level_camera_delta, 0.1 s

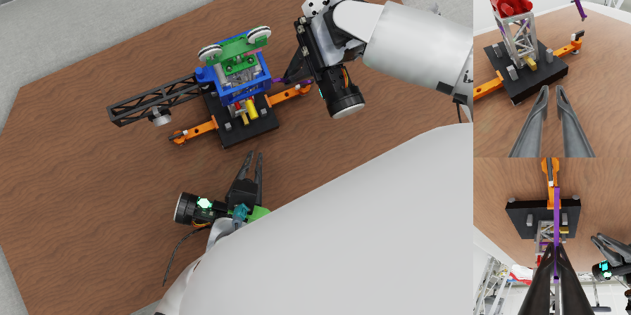R 72 693 224, -34 93 -11, 32 1 -95, 3. L 24 749 126, 24 27 93, 97 0 -25, 9. Camera 817, 0 99 17, 100 0 0

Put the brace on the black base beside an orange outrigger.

R496507502508494494497 L503501508501501500499
